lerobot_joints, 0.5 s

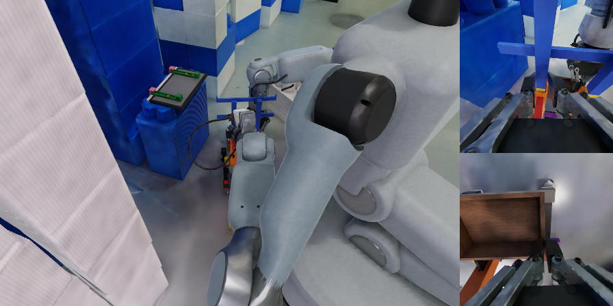R joints -17 63 -43 78 153 -6 78, 399 -65 140, -18 13 -98, -61 -80 0, 5. L joints 76 -47 5 -123 -33 24 -19, 408 55 300, 75 -43 -50, -50 -87 0, 17. Camera -143 566 1000, 50 -44 -75, -66 -75 0
{"right_j1.pos": -16.5, "right_j2.pos": 63.4, "right_j3.pos": -42.6, "right_j4.pos": 78.4, "right_j5.pos": 153.4, "right_j6.pos": -6.1, "right_j7.pos": 78.4, "right_grip.pos": 5, "left_j1.pos": 75.5, "left_j2.pos": -47.5, "left_j3.pos": 4.5, "left_j4.pos": -123.0, "left_j5.pos": -32.8, "left_j6.pos": 23.9, "left_j7.pos": -18.5, "left_grip.pos": 17}

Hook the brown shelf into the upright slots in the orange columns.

{"right_j1.pos": -17.1, "right_j2.pos": 63.7, "right_j3.pos": -43.1, "right_j4.pos": 79.7, "right_j5.pos": 153.1, "right_j6.pos": -5.0, "right_j7.pos": 78.5, "right_grip.pos": 0, "left_j1.pos": 75.5, "left_j2.pos": -47.5, "left_j3.pos": 4.5, "left_j4.pos": -123.0, "left_j5.pos": -32.8, "left_j6.pos": 24.0, "left_j7.pos": -18.5, "left_grip.pos": 0}
